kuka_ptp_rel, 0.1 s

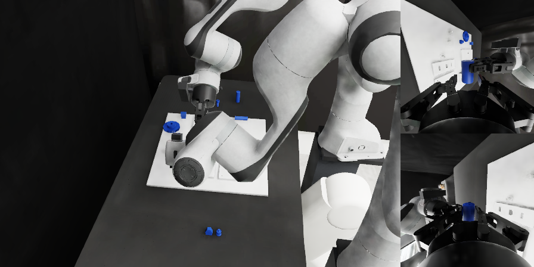R joints 9 13 -7 -135 76 116 -99, 474 -43 158, 0 86 -50, 0 -50 -86, 31. L joints -15 11 4 -139 -83 120 9, 443 -17 160, -2 -87 -49, 1 -49 87, 55. Camera 345 798 880, 11 -76 -64, -99 -15 0

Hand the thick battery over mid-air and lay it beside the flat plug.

R: GRIP(0.0)
L: PTP_REL {A1 -0.03, A2 0.06, A3 -0.02, A4 0.06, A5 -0.04, A6 0.00, A7 -0.03}
L: GRIP(55.0)
